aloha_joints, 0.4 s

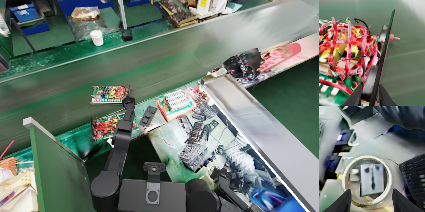R joints 51 62 -8 -143 -70 -66 25, 188 -415 90, 53 -26 -81, -45 -89 -1, 47. L joints 60 -2 -9 15 14 18 -12, 761 266 64, 84 27 -47, 31 -95 0, 19. Camera -86 -9 1227, 56 0 -83, 5 -100 3
[1.046, -0.030, -0.153, 0.257, 0.242, 0.318, -0.204, 0.19, 0.898, 1.086, -0.144, -2.491, -1.217, -1.153, 0.429, 0.47]

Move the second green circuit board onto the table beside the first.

[0.958, 0.003, -0.151, 0.437, 0.227, 0.514, -0.276, 0.00, 0.898, 1.086, -0.144, -2.491, -1.217, -1.153, 0.429, 0.47]
